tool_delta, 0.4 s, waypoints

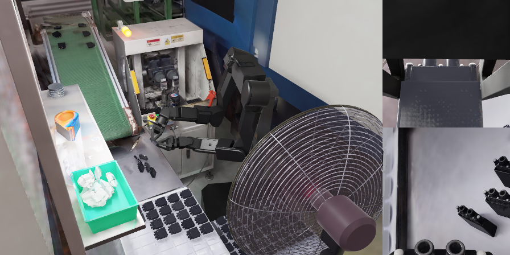R -212 1117 1514, -37 53 -76, -22 75 63, 47. L -180 1140 1505, -97 -11 -22, -23 74 64, 66. Camera 1235, 0 56 83, 100 0 0

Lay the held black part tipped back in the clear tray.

R499500500500500499489 L500496504501501501471
